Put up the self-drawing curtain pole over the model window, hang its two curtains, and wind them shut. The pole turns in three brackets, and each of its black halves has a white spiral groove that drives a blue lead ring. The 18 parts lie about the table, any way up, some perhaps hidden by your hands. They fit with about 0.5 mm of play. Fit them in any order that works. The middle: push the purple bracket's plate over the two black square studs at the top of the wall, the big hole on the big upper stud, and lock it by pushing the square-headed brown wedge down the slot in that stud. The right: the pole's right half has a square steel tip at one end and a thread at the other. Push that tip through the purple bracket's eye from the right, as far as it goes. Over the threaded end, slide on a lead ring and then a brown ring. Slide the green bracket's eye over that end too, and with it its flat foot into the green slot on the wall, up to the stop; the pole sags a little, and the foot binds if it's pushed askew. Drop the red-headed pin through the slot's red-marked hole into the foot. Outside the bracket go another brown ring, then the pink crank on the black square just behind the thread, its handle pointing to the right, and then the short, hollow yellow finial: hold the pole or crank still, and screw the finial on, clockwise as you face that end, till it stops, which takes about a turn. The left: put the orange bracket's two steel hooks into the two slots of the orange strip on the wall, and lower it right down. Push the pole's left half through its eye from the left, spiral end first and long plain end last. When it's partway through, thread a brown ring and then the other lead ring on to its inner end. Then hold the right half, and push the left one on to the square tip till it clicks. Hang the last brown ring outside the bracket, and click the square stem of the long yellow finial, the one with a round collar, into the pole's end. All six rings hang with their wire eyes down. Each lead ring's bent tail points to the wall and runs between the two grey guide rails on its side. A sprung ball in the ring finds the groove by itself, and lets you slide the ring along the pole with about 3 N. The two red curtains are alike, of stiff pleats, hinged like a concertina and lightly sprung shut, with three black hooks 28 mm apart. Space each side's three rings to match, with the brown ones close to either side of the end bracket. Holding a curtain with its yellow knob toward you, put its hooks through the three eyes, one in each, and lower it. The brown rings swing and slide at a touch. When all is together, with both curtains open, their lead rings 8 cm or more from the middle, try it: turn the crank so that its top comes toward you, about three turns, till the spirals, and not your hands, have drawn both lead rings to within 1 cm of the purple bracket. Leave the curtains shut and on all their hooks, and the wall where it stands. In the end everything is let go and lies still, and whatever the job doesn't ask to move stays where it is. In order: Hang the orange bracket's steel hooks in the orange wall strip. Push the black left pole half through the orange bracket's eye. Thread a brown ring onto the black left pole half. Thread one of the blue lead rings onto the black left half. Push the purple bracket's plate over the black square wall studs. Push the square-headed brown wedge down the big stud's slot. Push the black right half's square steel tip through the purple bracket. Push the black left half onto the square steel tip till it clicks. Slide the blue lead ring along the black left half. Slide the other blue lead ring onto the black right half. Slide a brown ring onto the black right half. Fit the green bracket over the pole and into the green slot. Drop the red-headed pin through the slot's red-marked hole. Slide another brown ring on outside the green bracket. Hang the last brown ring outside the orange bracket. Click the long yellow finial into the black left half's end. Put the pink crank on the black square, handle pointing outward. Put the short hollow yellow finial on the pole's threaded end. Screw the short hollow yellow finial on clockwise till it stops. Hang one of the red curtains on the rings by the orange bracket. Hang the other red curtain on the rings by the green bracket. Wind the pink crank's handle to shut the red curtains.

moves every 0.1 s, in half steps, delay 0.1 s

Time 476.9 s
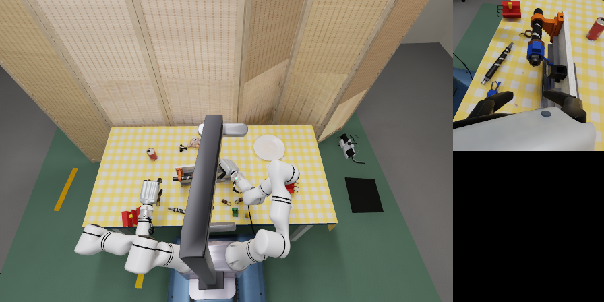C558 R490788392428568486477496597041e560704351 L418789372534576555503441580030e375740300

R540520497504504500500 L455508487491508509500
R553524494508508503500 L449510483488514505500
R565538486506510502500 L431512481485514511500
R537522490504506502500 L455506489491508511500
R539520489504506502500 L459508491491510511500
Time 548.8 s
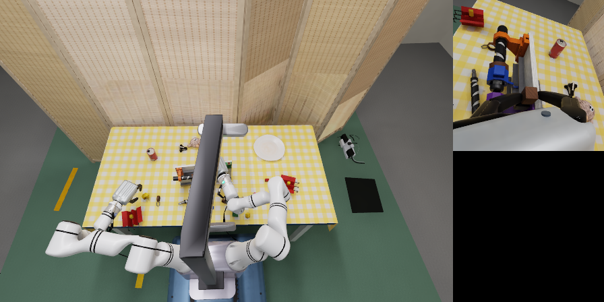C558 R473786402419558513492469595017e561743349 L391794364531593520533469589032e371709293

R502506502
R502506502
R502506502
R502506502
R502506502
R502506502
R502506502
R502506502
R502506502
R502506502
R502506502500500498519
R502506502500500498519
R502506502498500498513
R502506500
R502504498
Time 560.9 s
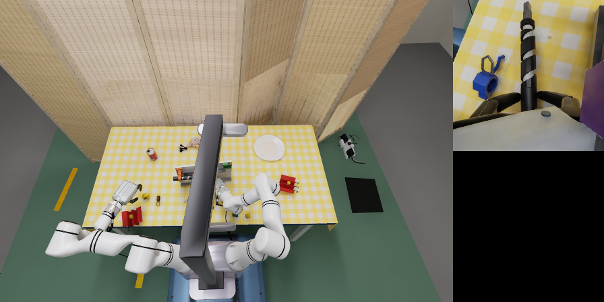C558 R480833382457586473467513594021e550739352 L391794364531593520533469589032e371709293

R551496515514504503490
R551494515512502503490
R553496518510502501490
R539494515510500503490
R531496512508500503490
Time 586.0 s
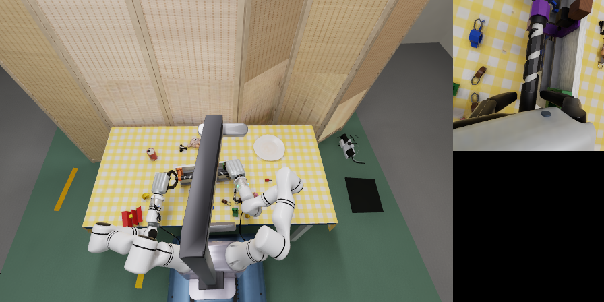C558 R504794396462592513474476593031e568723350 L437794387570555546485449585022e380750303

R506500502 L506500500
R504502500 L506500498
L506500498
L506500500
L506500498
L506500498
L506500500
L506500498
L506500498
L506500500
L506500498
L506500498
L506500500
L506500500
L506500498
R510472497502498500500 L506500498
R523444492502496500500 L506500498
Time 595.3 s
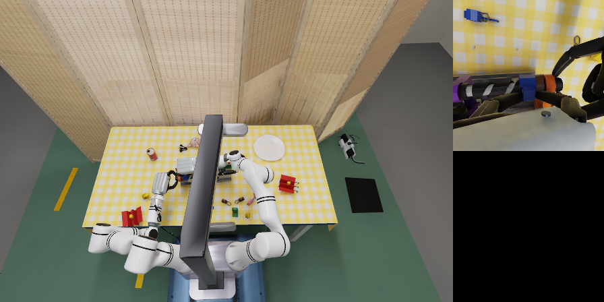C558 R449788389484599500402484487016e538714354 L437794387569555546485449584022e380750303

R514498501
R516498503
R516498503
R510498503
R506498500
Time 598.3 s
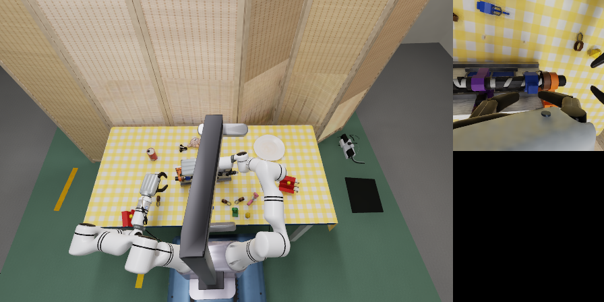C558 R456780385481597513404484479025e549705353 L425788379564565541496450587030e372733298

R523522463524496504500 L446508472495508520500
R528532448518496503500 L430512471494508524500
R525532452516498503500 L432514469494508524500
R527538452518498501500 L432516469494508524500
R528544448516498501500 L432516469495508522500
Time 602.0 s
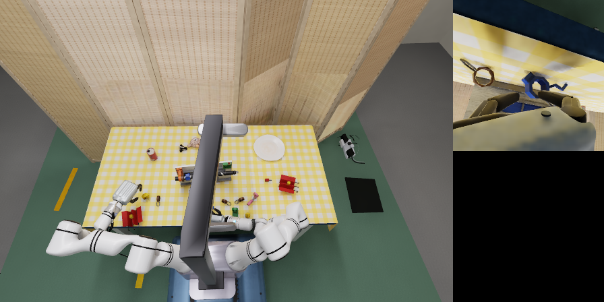C558 R484833357486555582406519471025e581761326 L391794364531593521534469589030e371709294

R495512516
R497506508
R497506508
R497508510
R497508512
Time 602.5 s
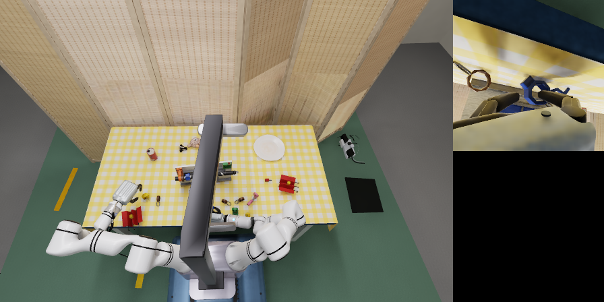C558 R483836360486555582406519471025e579761328 L391794364531593521534469589031e371709294

R499506510
R499506510
R498504506
R498502504
R500500502502500500478
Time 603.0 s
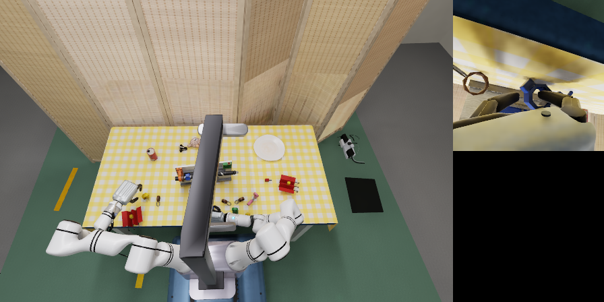C558 R483837363486555582406519471025e577761329 L391794364531593521534469589031e371709294

R500500500502500498478
hold
hold
hold
hold
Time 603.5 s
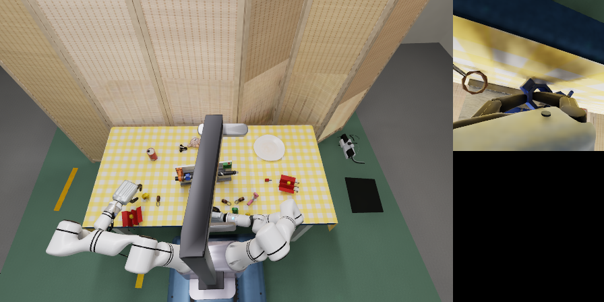C558 R482837363486554583406520471005e577761329 L391794364531593521534469589031e371709294

hold
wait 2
R502468500496504506499
R504432500491508509499
R510426505485516517499
R518444503478522523499
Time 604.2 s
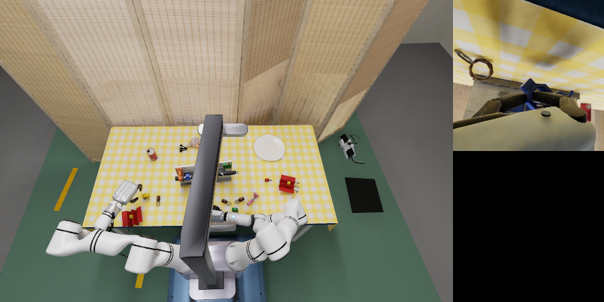C558 R483829362487558581404514474005e581759328 L391794364531593521534469589031e371709294

R528454502478524525499
R534450504480522525499
R544454505480522525499
R550458503480524525499
R558464504480524523499
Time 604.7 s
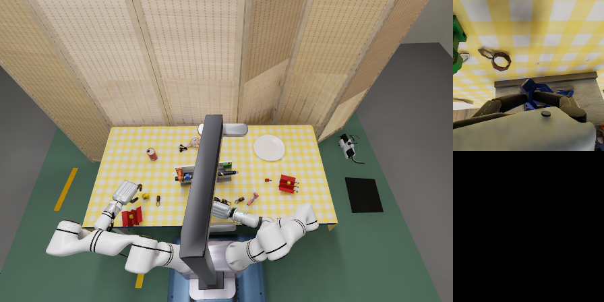C558 R492818363489571570401490494005e591754321 L391794364531593521534469589031e371709294

R562466504478522523499
R568472505480522523499
R570476505482522523499
R544486503489514513499
R546490503491512511499
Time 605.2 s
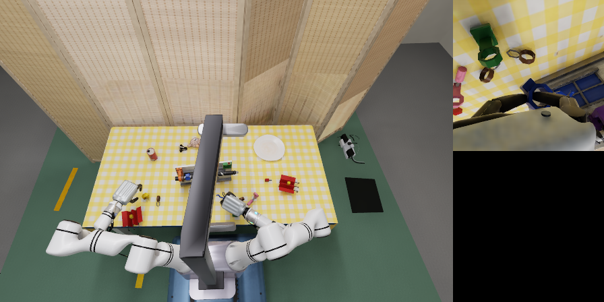C558 R508811364486581557406472517005e599748314 L391794364531593521534469589031e371709294

R560488502485518519499
R552492506489514513499
R550494503489514513499
R562496502485518519499
R552498504489514513499
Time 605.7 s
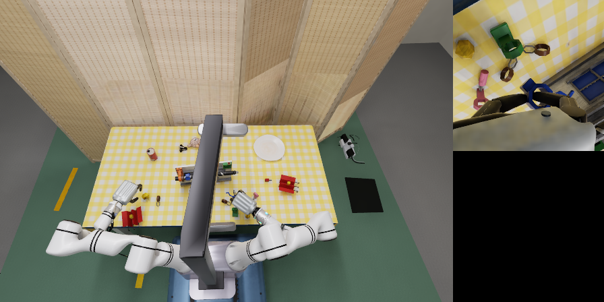C558 R521810364481586548414462534005e602744310 L391794364531593521534469589031e371709294

R552502506491514511499
R562506504485518519499
R554506504489514513499
R552508504489514511499
R560512502485518519499
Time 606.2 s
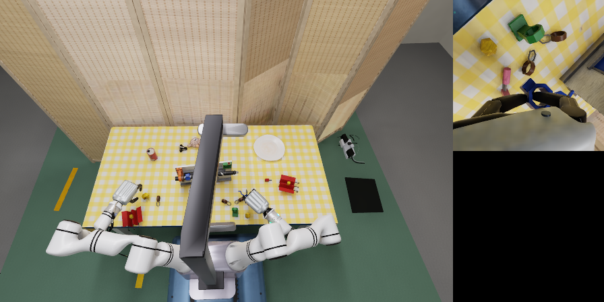C558 R534812364475588540425457550005e604742306 L391794364531593521534469589031e371709294

R552510504489514511499
R548514503489514513499
R556520504485518521499
R544518503489514511499
R538518503489514511499
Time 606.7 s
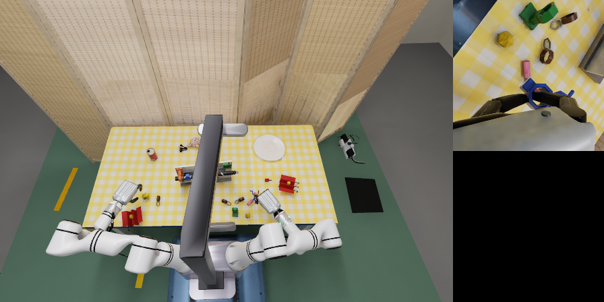C558 R548817365468589531441455567005e604744302 L391794364531593521534469589031e371709294

R548528503483520521499
R556540504481524521499
R544538501483520521499
R524524500489512513499
R518522501491512509499
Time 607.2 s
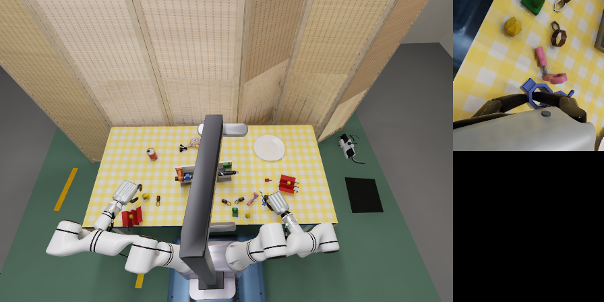C558 R560825365457587523461459582005e603748300 L391794364531593521534469589031e371709294

R514526501487512515499
R516530501487512513499
R510518503494508506499
R504516500494508506499
R502514502493508510499
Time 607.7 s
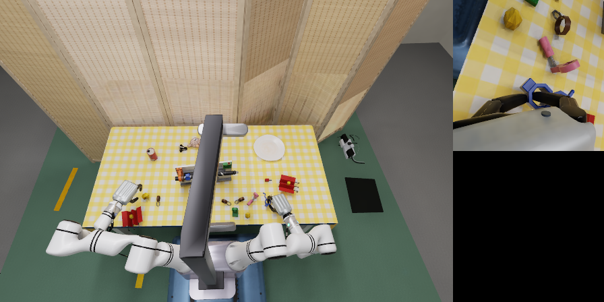C558 R563830366451585520473464589005e601751299 L391794364531593521534469589031e371709294

R502516500493506508499
R502514500496506506499
R502512500495506508499
R502512502495506508499
R502510502496506504499
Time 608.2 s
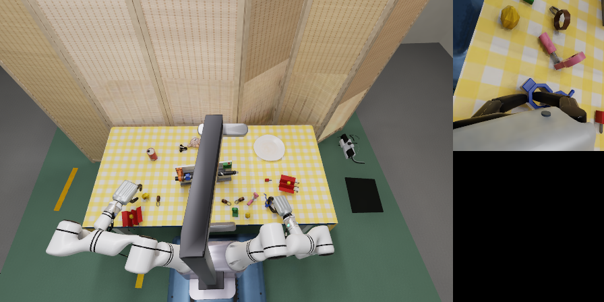C558 R564834365447583518480467592005e600753298 L391794364531593521534469589031e371709294

R498506502
hold
hold
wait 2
R498506502
R498512500498500498499
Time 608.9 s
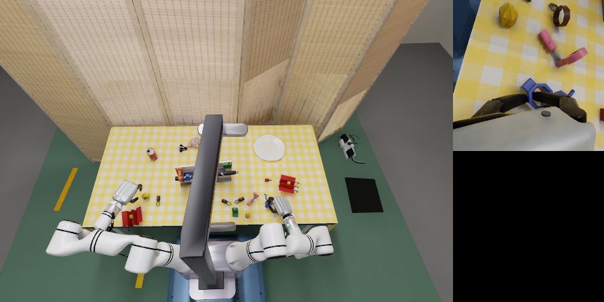C558 R565836366446582518483469593005e600754298 L391794364531593520534469589031e371709294

R498512500
R498512502
R500514502498500498499
R498514500
R498510500
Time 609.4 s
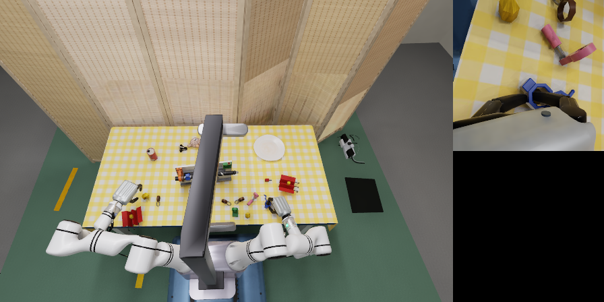C558 R564839366448583517483470594005e598756299 L391794364531593520534469589031e371709294

R498504500
hold
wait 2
R500500500498500500520
R500500500498500500520
R502500500500500498511
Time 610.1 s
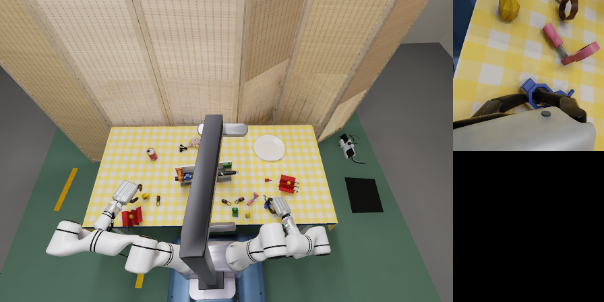C558 R564840366447584516483471594010e598756299 L391794364531593520534469589031e371709294

hold
hold
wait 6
R500462502502498498500
R500422500502498494500
R502424502507494484519
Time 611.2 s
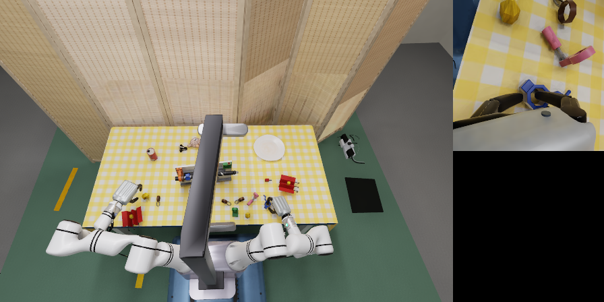C558 R564835366450585516481471594015e600752299 L391794364531593520534469589031e371709294

R498446500510488475519
R496456498512486471511
R494454498514486471500
R494460498512488471500
R492462497512488471500
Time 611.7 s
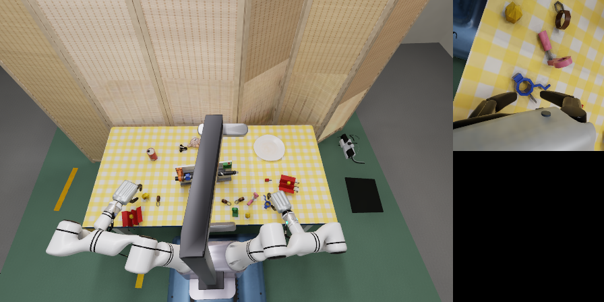C558 R564821366471593522463468587031e606738298 L391794364531593520534469589031e371709294

R494468498512486471500
R494474498512486471500
R492486497512486471500
R490492497512486473500
R492502497512486471500
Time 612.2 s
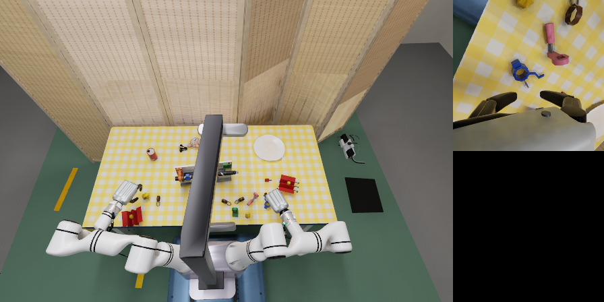C558 R563815365496595531444472578031e608733297 L391794364531593520534469589031e371709294

R492510497514486471500
R490522495512488471500
R492528495512488471500
R490536497512486471500
R492542497512486471500
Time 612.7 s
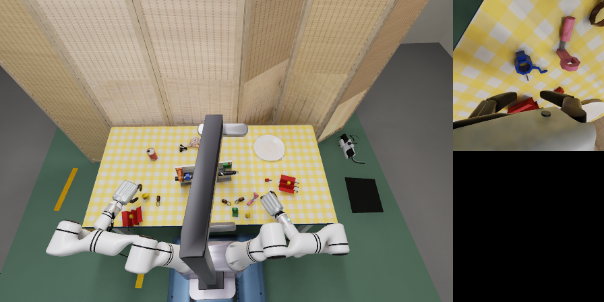C558 R562819365518588544428482567031e607737296 L391794364531593520534469589031e371709294

R492542495510488475500
R494536496509490479500
R494530498507492482500
R494520498505494490500
R496516498503496492500
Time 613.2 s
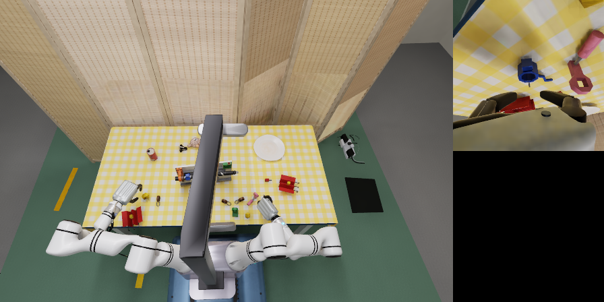C558 R561828365532578554419492559031e604746296 L391794364531593520534469589031e371709294

R498514500505496490500
R496516500505494490500
R496516498505494490500
R496514500505496488500
R494512500505496490500
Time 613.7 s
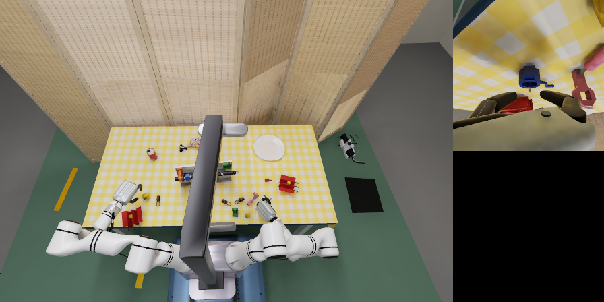C558 R561831365537573558417498555031e603749296 L391794364531593520534469589031e371709294

R496510498
R498504500
hold
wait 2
R498512500
R498522500
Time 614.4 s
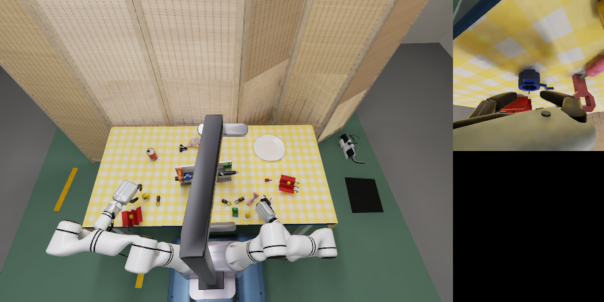C558 R561833365538571559416500554031e602751295 L391794364531593520534469589031e371709294

R498522498
R496512500
R498508500
R498510502
R498514500
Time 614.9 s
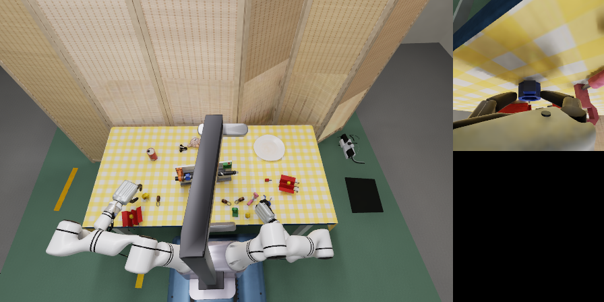C558 R561837365538571559416500554031e600755295 L391794364531593520534469589031e371709294

R496508500
R498506500
R498508502
R498508500
R496504500
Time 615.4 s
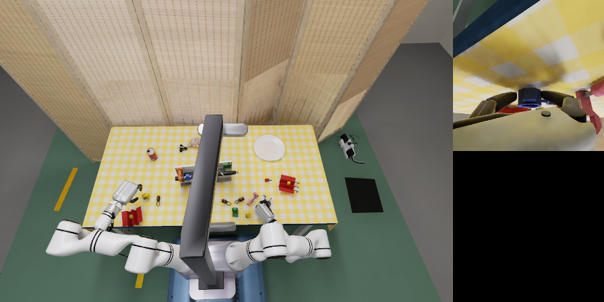C558 R561840365538571559416500554031e598757296 L391794364531593520534469589031e371709294

R498502500500498500466
R498500500500498500466
R498498500500500500489
R500498500500500500489
R502500500500500500489
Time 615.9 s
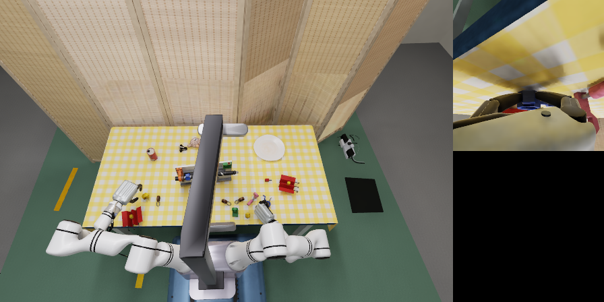C558 R560840364538571560416500554016e598757296 L391794364531593520534469589031e371709294

hold
hold
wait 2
R500464502498500506490
R500430502493500510490
R504434506487502519490
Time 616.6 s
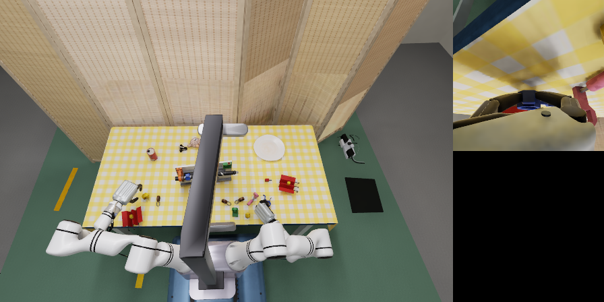C558 R560836364536573558416498554016e600753297 L391794364531593520534469589031e371709294

R503454508480504527490
R505460512480504527490
R503456514478504527490
R503454518478504527490
R501452520478504527490
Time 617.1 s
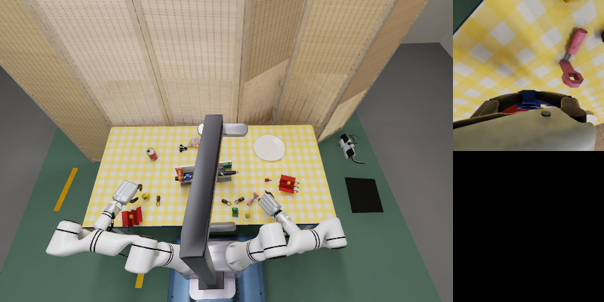C558 R561822367516589542420487558016e606736303 L391794364531593520534469589031e371709294

R498452524478504525490
R496452526478506525490
R492452530478508525490
R490452531478508525490
R486454535478510525490
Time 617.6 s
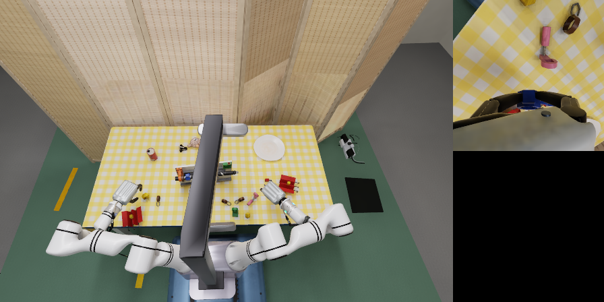C558 R559810373493597522428480567016e606720310 L391794364531593520534469589031e371709294

R483456537478510523490
R475460536478512523490
R473462538478512523490
R468466536478514523490
R467468540479516521490
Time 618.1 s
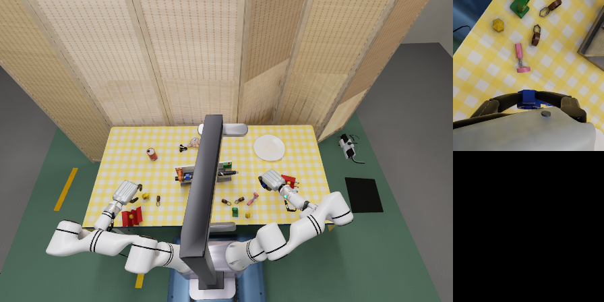C558 R553799382472596503441480578016e602709317 L391794364531593520534469589031e371709294

R462474535478518523490
R461476537480518523490
R456482533478518525490
R456482533478518523490
R452488527478520523490
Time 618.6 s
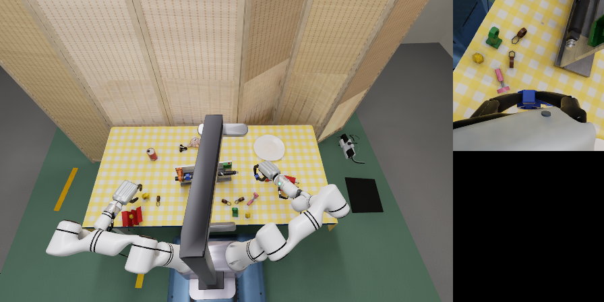C558 R543793392451587492459486590016e599705322 L391794364531593520534469589032e371709294

R452490525480522523490
R453494519480522523490
R457496515483518521490
R467498510487514517490
R474500504491510509490
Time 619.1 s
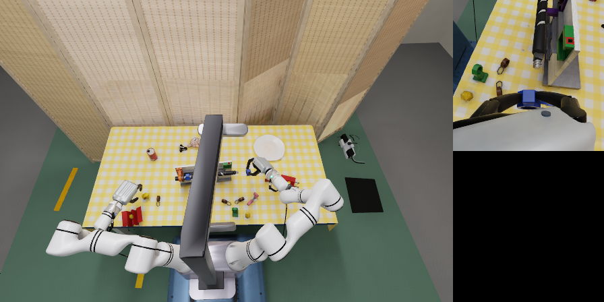C558 R532791398434575489478495597016e595705328 L391794364531593520534469589032e371709294

R476500502493506508490
R478500501493504508490
R482500501496504506490
R480500501496504506490
R482500501496506506490
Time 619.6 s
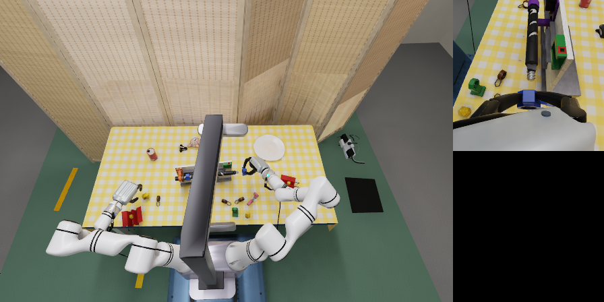C558 R527790398430570489483498599016e593705331 L391794364531593520534469589032e371709294

R484500501496504504490
R488502499
R492502499
R496502498
hold
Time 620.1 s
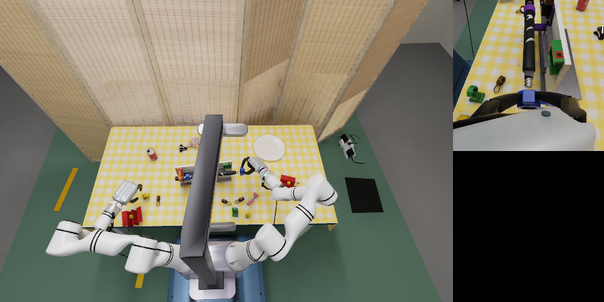C558 R525790399428569490486500599016e591705333 L391794364531593520534469589032e371709294

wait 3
R492502499
R488500499
R484498497
R490500499
R496500500
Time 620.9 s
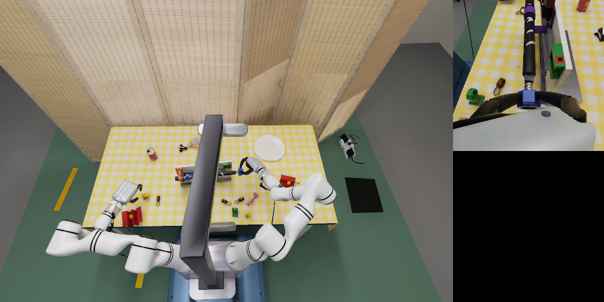C558 R523790398428569489486500599016e590705334 L391794364531593520534469589032e371709294

hold
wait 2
R496500500
R492500499
R488500499
R486500497
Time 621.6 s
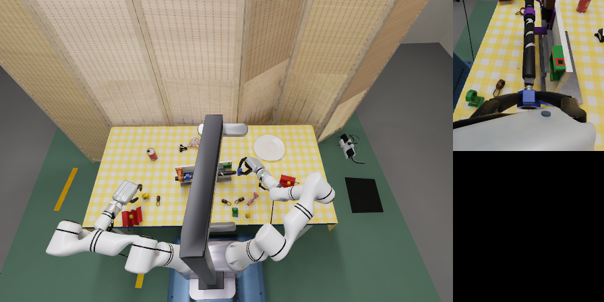C558 R521790398428569490486500599016e589705335 L391794364531593520534469589032e371709294

R486498497
R486498497
R488500499
R488500497
R486500497
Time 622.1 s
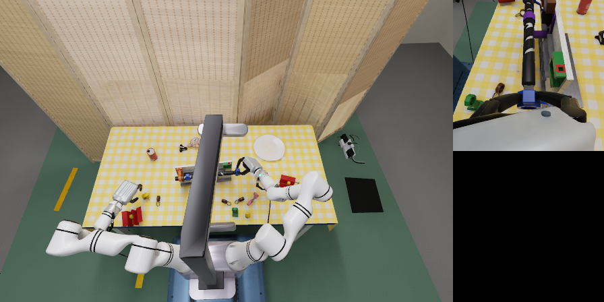C558 R518790398428569490486500599016e588705336 L391794364531593520534469589032e371709294

R486500497
R486500497
R488500497
R488500497
R488500497
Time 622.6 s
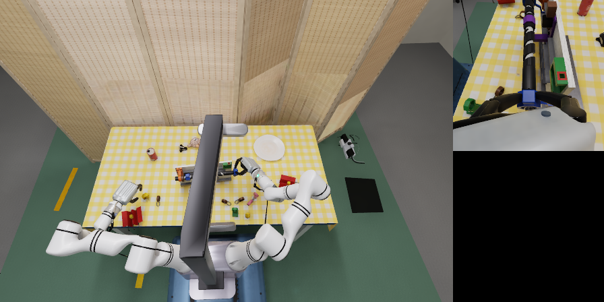C558 R516790398428569490486500599016e586706338 L391794364531593520534469589032e371709294

R492500499
hold
hold
hold
R494500500
R488500499
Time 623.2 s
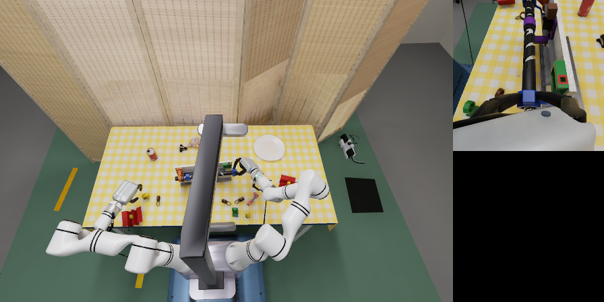C558 R514790397428569489486500599016e585706339 L391794364531593520534469589032e371709294

R484498497
R484500495
R488500495
R494500496
hold
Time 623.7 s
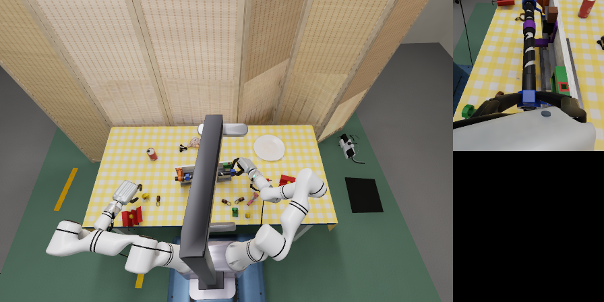C558 R512790397428569490486500599016e583706340 L391794364531593520534469589032e371709294

hold
R488498499500498498490
R480496499
R478494497502498498490
R488498497
R488498497
